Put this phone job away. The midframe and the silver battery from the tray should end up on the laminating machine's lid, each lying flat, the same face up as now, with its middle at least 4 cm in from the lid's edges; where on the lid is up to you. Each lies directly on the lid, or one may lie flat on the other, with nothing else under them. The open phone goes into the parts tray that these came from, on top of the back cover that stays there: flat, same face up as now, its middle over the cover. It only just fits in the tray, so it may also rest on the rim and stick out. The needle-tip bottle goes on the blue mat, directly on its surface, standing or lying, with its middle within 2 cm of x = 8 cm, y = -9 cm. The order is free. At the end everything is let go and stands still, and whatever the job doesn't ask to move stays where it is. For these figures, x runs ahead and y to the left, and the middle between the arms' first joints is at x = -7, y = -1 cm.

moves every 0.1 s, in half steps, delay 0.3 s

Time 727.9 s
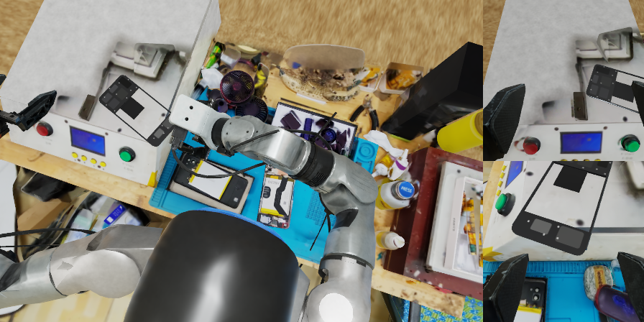C579 R474645290426561529534496594068e546622258 L420612300527554579595500468082e415607228

R545574423486520473500
R532582431486520473500
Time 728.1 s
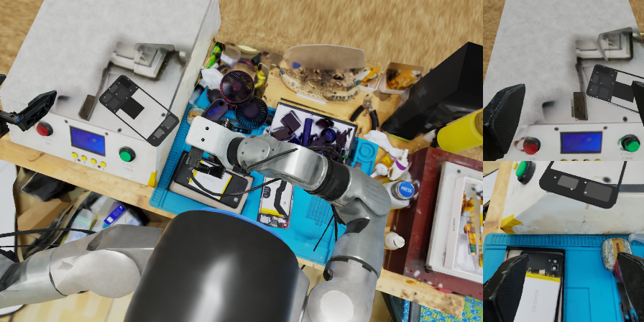C579 R480650282429566527536500593068e550627254 L420612300527554579595500468082e415607228

R520574455490514480500e500530471
R508564471492508488500e509512481
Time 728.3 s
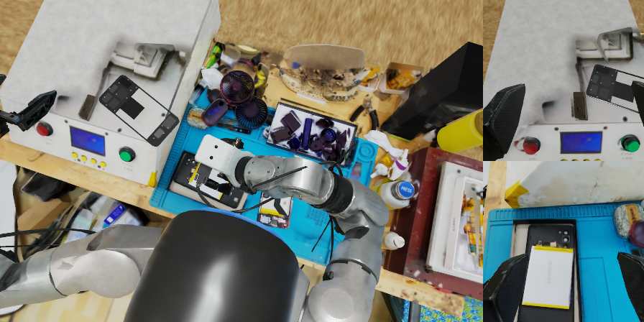C579 R485657274438573528542501591068e550632250 L420612300527554579595500468082e415607228

R503538489496504495500
R493514498
